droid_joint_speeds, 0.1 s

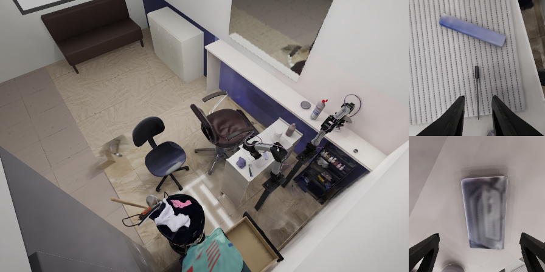R joints -88 97 98 -83 0 54, 10 -560 504, 1 -15 -99, -61 78 -13, 89. L joints 9 98 58 -60 26 112, 252 193 345, -8 -46 -88, -98 19 0, 29. Camera -263 1209 2139, 45 -35 -82, -61 -79 0

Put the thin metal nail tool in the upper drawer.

[0.00, 0.00, 0.00, 0.00, 0.00, 0.00, 0.00, -0.20, 0.15, -0.33, 0.57, 0.03, -0.25, 0.68]
